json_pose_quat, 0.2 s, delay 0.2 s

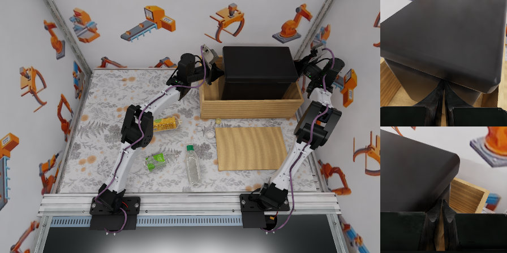R 591 -479 224, 86 52 -2, 52 -86 -2, 0. L 526 -154 230, 36 -93 -3, -93 -36 1, 0. Camera -160 12 962, 49 -2 -87, -2 -100 1
{"right": {"position": [0.591, -0.479, 0.224], "rotation": [0.193, -0.688, -0.186, -0.675], "gripper": 0.000}, "left": {"position": [0.526, -0.154, 0.230], "rotation": [0.396, 0.593, -0.403, 0.573], "gripper": 0.000}}

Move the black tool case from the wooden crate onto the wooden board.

{"right": {"position": [0.581, -0.451, 0.246], "rotation": [0.183, -0.673, -0.205, -0.687]}, "left": {"position": [0.514, -0.155, 0.261], "rotation": [0.408, 0.566, -0.417, 0.582]}}
